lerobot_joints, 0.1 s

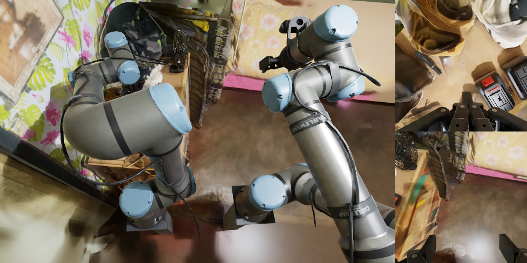R joints -72 -54 -112 -77 84 14, 375 -276 429, 48 2 -88, 3 -100 -1, 87. L joints -68 -94 -112 -66 91 -17, 489 282 161, -2 0 -100, 63 -78 -1, 0. Camera -169 31 988, 48 -3 -87, -5 -100 1
{"right_j1.pos": -72.1, "right_j2.pos": -54.2, "right_j3.pos": -111.8, "right_j4.pos": -77.5, "right_j5.pos": 84.1, "right_j6.pos": 14.3, "right_grip.pos": 99, "left_j1.pos": -68.0, "left_j2.pos": -94.5, "left_j3.pos": -112.1, "left_j4.pos": -65.7, "left_j5.pos": 90.8, "left_j6.pos": -17.2, "left_grip.pos": 0}

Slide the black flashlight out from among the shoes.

{"right_j1.pos": -72.1, "right_j2.pos": -54.2, "right_j3.pos": -111.8, "right_j4.pos": -77.5, "right_j5.pos": 84.1, "right_j6.pos": 14.3, "right_grip.pos": 99, "left_j1.pos": -64.7, "left_j2.pos": -95.3, "left_j3.pos": -111.6, "left_j4.pos": -65.1, "left_j5.pos": 91.2, "left_j6.pos": -4.8, "left_grip.pos": 0}
